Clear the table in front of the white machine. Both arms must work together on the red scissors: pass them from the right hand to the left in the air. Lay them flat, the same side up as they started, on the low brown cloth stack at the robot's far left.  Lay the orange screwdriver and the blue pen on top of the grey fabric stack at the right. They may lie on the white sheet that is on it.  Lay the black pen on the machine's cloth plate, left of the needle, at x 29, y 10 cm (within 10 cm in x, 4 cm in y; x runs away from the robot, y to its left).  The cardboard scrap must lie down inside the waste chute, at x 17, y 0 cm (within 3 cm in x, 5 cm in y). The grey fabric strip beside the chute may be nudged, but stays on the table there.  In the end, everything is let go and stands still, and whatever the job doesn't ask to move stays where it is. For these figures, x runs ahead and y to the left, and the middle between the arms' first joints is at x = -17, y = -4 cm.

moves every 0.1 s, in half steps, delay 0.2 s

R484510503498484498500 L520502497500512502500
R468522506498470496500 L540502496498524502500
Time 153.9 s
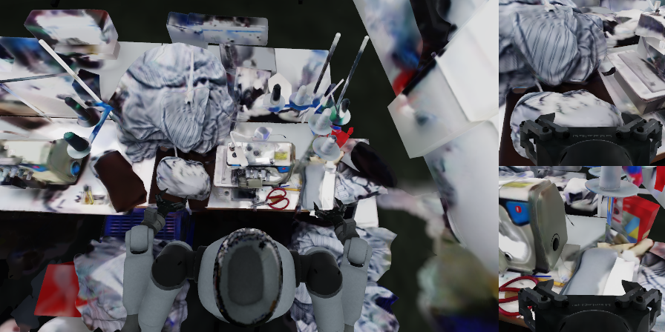C570 R590796317482558580598502520102e577753172 L421794324525559577595500469102e412744177

R468528508498464494492 L546504495496528504492e431468522
R466528508496464494492e595478529 L546504495496528504492e428464526
R468528508496464494491e596478537 L549506491496530504489
R464530506496462496495 L548506493498530504493
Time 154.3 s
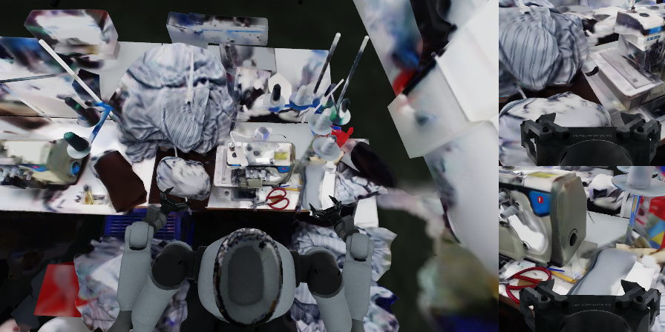C570 R583800319466559573591500542096e590751176 L430794324537561570588502452096e402740181

R466530506496462494493 L544506492498528504492
R466528508498464494495 L546504493498528502495e437474545
R465526510498464494493 L546502497498528504492e433472552
R466528508496462494495 L546506493496528504494
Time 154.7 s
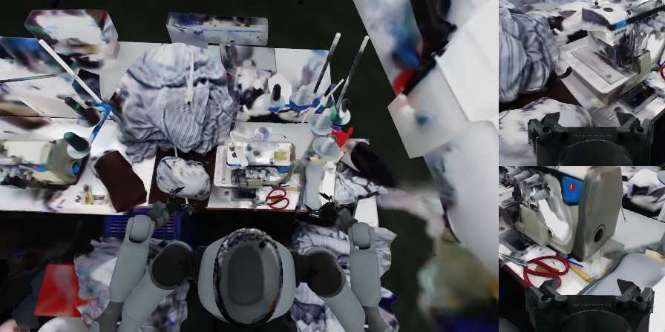C570 R574806319450562560576498565088e607748186 L440794322550562560575503434086e390736188

R467526510498462494493 L548504493496528504492
R467528510498464494495 L546504495498528504495
R468530508496464494493 L546504495498530504492
R466528508496462494495 L544504494498530504494e446474577
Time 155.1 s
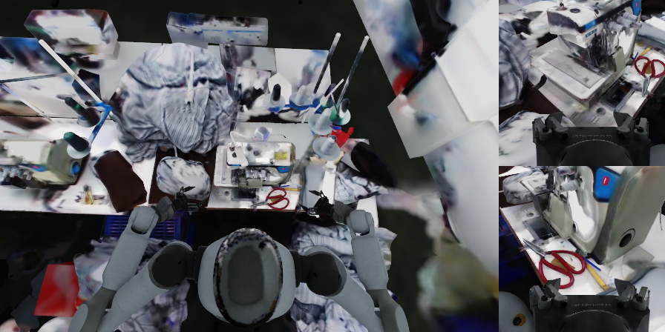C570 R568811320439565546558497581082e619747198 L449795321558565549562503422079e380732199

R467526510498462494494 L546502497498528504492e447470583
R467526510498464494500 L544504496498528504495
R467526510498464494493 L546502497498528502492
R467526512498464496495 L544504494496528502494
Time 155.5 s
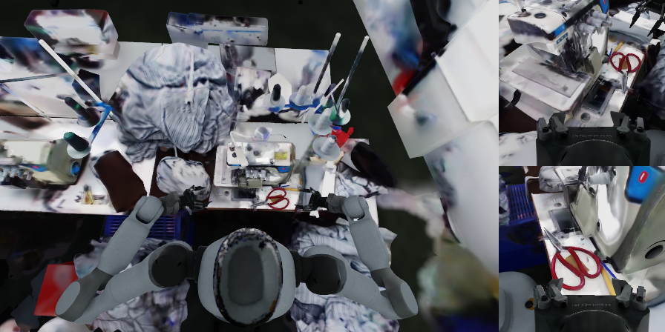C570 R560816321432568527534497594075e628747215 L459796320565568534544503410070e369728215

R467526514498464496493 L544504492496528504492
R465524514498464496495 L544504494498528506494
R477512513500480498500 L526502499500516502500e482446581
R479510513500484498495e501502552 L518504499500514502495e489426586
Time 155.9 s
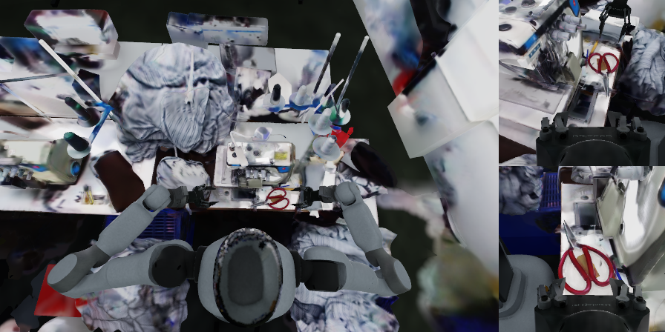C570 R552822322430571504504498600066e629752233 L470796318570570517522501403060e362718238

R480516505498478496500e503500560 L524506495498518504495
R480516507498476496500 L524506497498518504500
R487510509500488498500 L510506499500510504500
R488506507500490500500e504492530 L506508494498508504495
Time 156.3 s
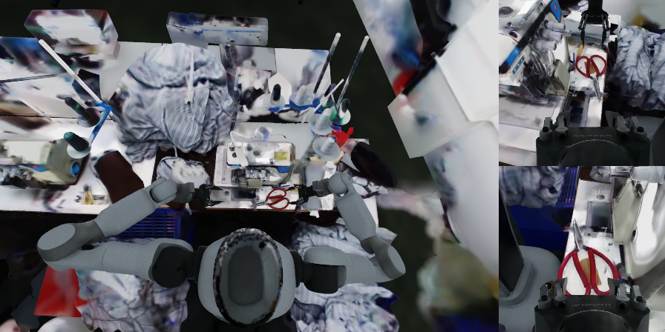C570 R548825323432573493490499599062e628755244 L476796318571570509511501401055e361701258

R490508503500488498500e508486534 L512504495498508502495e517456553
R494508504500488498500 L512502501500508502500
R494508504500490498500 L510504499500508502500
R492508506500492498500 L510502499500508500500
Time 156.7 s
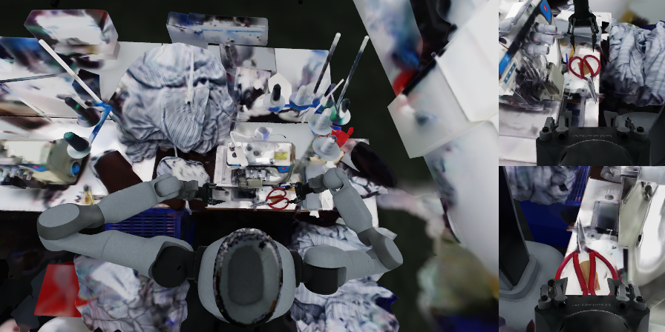C570 R546826323433573489483500599062e627755250 L477796317570571505506500400051e363691269

R488506503500492500500e506484530 L510502499500506500500
R490506503500490500500e510478535 L510502499498506502500
R500506502500492496500 L508502500
hold
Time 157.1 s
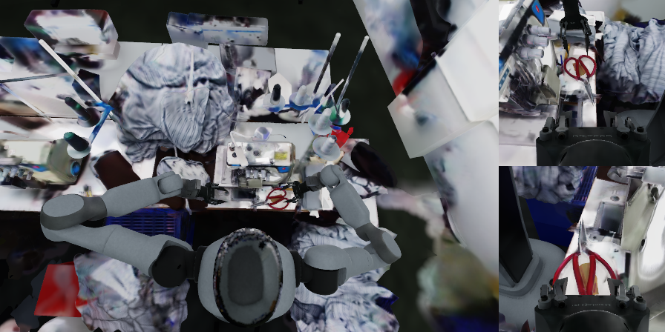C570 R544828324434573485477500597062e627755254 L479797317570572501501500400051e366688275

hold
hold
hold
R496504498
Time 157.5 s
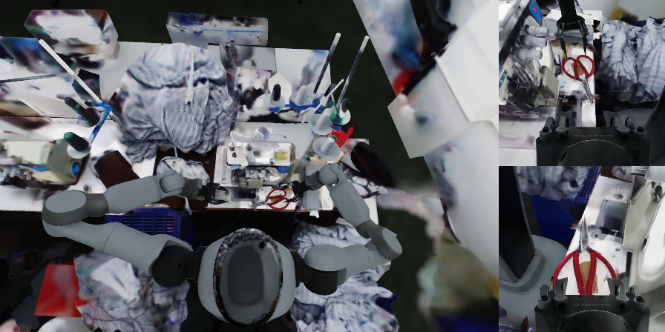C570 R544828324435574483475500597062e627753257 L480797317569572499500500400051e367686278

R494508498
R492508496
R490510495e508484508
R490510495e509482511
R498510494
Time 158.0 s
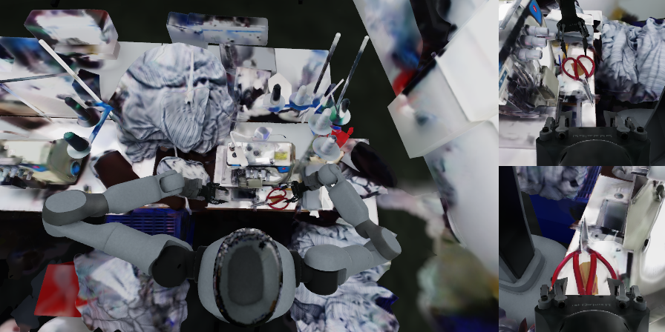C570 R542830324435574483475500597062e627753257 L480797317569572499500500400051e367686278

R496508496
R494508496
R492510496
R490510495e503490510
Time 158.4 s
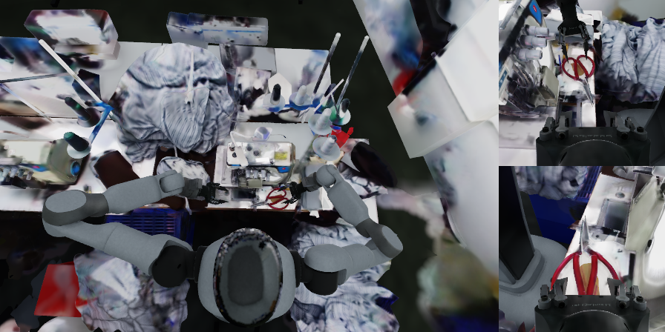C570 R541831323435574483475500597062e628752259 L480797317569572499500500400051e367686278

R494508496e507486510
R500506496
R498506500
R494508500
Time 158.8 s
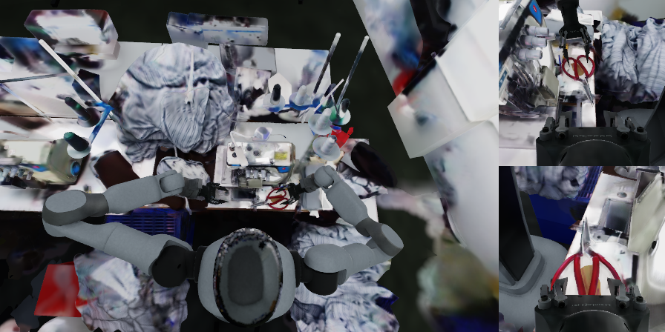C570 R540833322435574483475500597062e628751260 L480797317569572499500500400051e367686278

R492510498
R492510498
R492510496e502496508
R492510498e501494510
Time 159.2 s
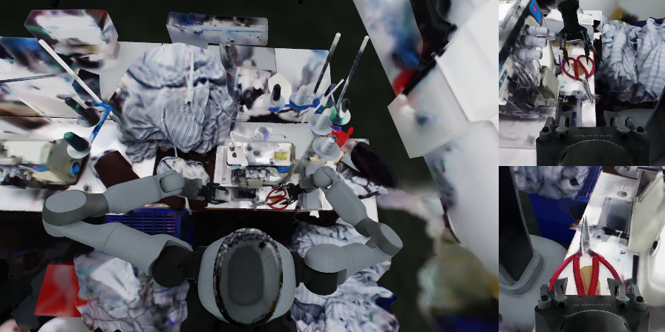C570 R538834322435574483475500597062e628751260 L480797317569572499500500400051e367686278

R496508498
R498508500
R496508500
R494508498
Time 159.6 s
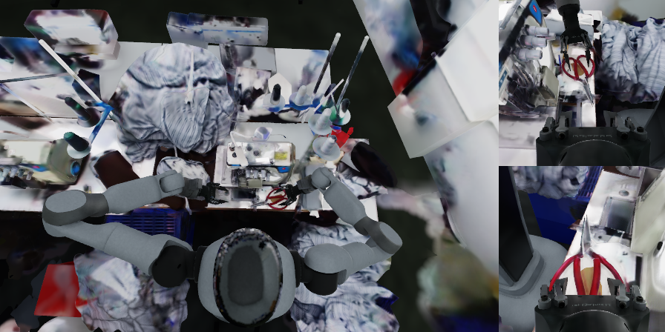C570 R537836322435574483475500597062e628751261 L480797317569572499500500400051e367686278

R494510498
R494510498
R492510498
R494510496
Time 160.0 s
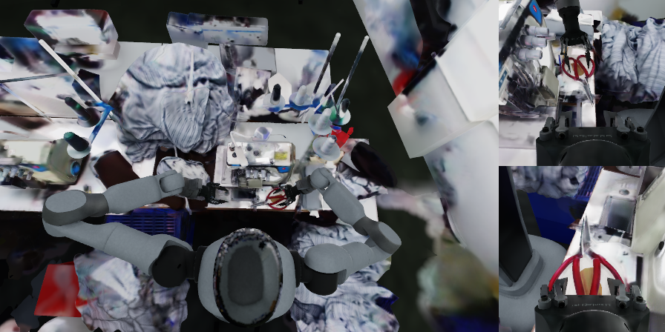C570 R536837322435574483475500597062e627752261 L480797317569572499500500400051e367686278

R500500500
R500500500
R500498500
hold
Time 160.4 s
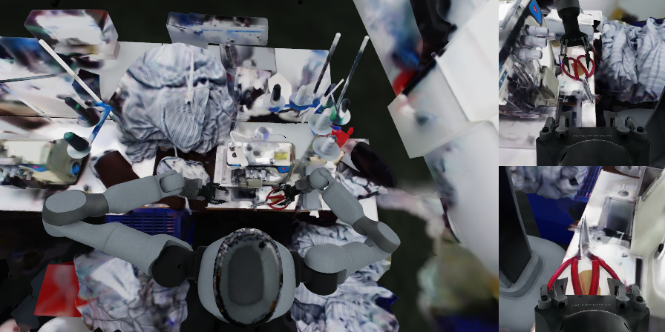C570 R535837322435574483475500597062e627752262 L480797317569572499500500400051e367686278

hold
R498496500502500502460
R498494500502500502460
R502496498500500500460
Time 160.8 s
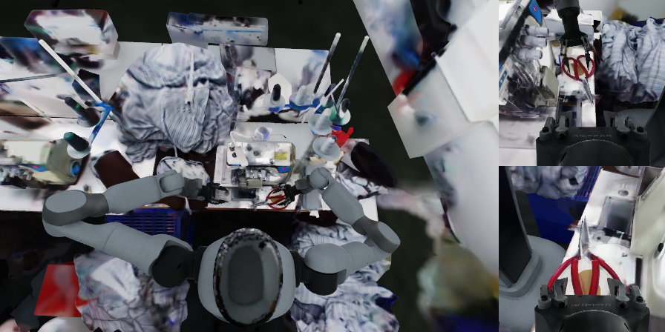C570 R535837322435574483475500597056e627752262 L480797317569572499500500400051e367686278

R502496500500500500460
R500498502500500500460
R500498502500500500460
hold
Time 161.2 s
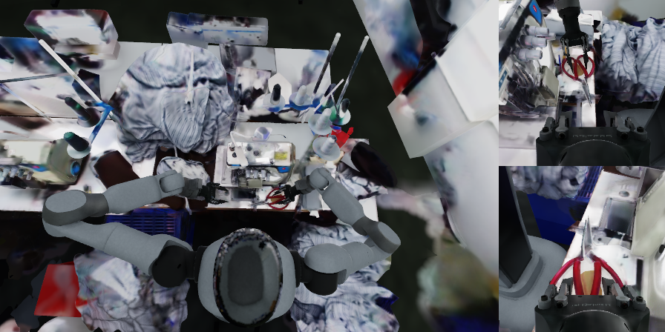C570 R535837321435574483474500597044e628751261 L480797317569572500500500400051e368686278

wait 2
R494470496500502500490 L508504498
R489440489500504500490 L514508499
R487426485502504500490 L518510497
R493456490 L512506497
R472466492502508502490 L512506497
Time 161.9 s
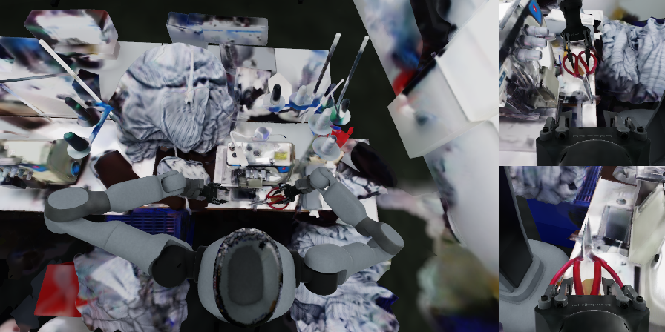C570 R534829320435574484477500597044e629749260 L482798317569572500500500400051e369686281

R452462491500518500490 L516510499
R441452485500520500490 L518512497
R463468486502510502490 L510508499
R461472488502508502490 L512510499
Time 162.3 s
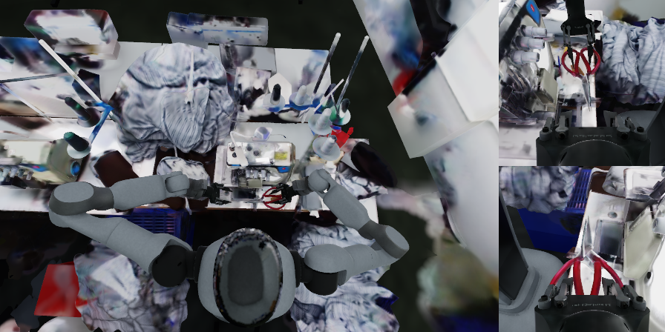C570 R527821319434575491487500599044e631747258 L485800317569572500500500400051e371685285

R450468491500514500490 L520514499
R441460487500512502490 L520514497
R443470489500506502490 L520518497
R450478493 L520520499
